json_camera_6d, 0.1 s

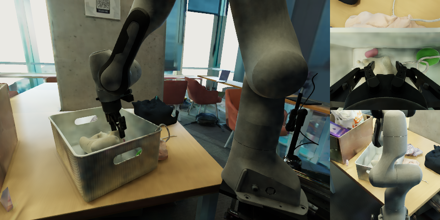R -202 95 739, 9 91 41, 67 25 -69, 65. Camera 415, 5 -95 -30
{"arm": {"position": [-0.202, 0.095, 0.739], "rotation": [0.734, -0.338, 0.589, 0.673, 0.254, -0.694], "gripper": 0.065}}

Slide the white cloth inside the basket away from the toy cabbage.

{"arm": {"position": [-0.202, 0.095, 0.739], "rotation": [0.735, -0.338, 0.588, 0.673, 0.255, -0.694], "gripper": 0.065}}
